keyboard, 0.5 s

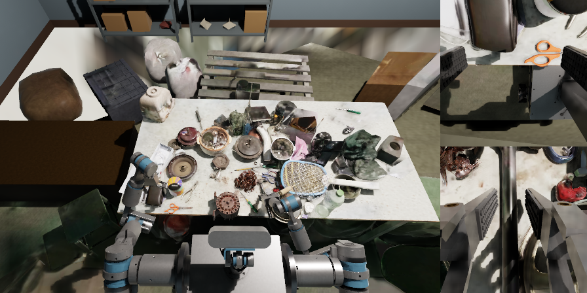R 253 1341 573, -1 84 54, 98 -10 16, 31. L -350 1224 532, 0 100 1, 100 0 -2, 93. Camera 1372, 0 83 56, 100 1 0

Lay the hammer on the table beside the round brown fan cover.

R> f6 w1 x31
